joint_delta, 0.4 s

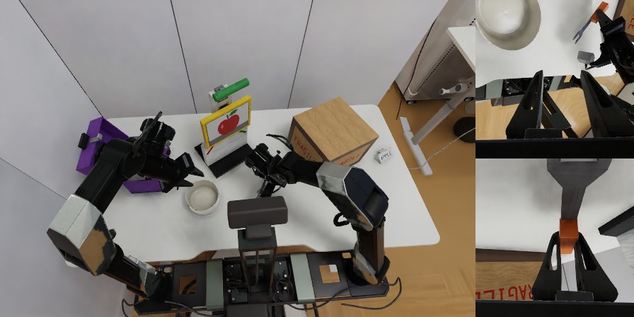R joints 48 115 -83 36 -21 -108, 317 -68 48, 48 0 -88, 39 89 22, 16. L joints -27 94 -100 72 -21 -53, 230 163 209, 15 -52 -84, 34 -77 54, 42. Camera -85 49 829, 52 -1 -86, -5 -100 -2

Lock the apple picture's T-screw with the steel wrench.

R452454634249544693484 L428462555487566612501
